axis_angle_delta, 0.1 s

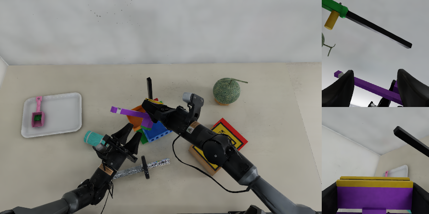R 313 3 390, 65 71 -26, 23 -51 -83, 76. L 277 76 278, 83 -55 9, 20 44 88, 51. Camera -2 -7 1046, 43 -1 -90, -2 -100 0

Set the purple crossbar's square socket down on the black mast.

right position: 2.2 0.8 2.2; rotation: -0.32 -0.95 -0.08 13.2; gripper: 3.5
left position: 0.3 -0.4 0.1; rotation: -0.84 -0.54 -0.06 0.2; gripper: 5.2
